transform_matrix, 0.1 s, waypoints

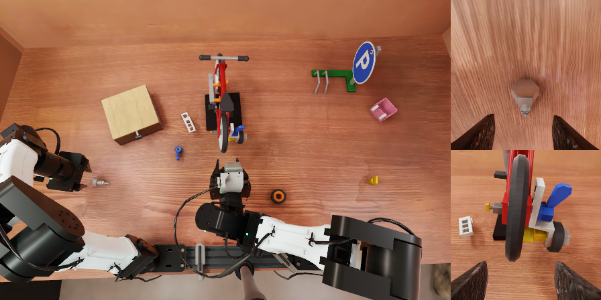R 243 29 121, 97 6 -25, 5 -100 -3, 50. L 221 447 67, -1 -5 -100, 99 -15 0, 44. Camera 60 23 786, 32 2 -95, -1 -100 -2
right matrix: 0.256 0.052 0.965 0.243 -0.016 -0.998 0.058 0.029 0.966 -0.031 -0.255 0.121; gripper: 0.050
left matrix: 0.150 0.989 -0.008 0.221 0.987 -0.150 -0.052 0.447 -0.052 0.000 -0.999 0.067; gripper: 0.044

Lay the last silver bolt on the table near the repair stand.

right matrix: 0.260 0.044 0.965 0.242 -0.021 -0.998 0.051 0.030 0.965 -0.033 -0.258 0.121
left matrix: 0.155 0.988 -0.006 0.222 0.986 -0.155 -0.054 0.444 -0.055 0.002 -0.999 0.032
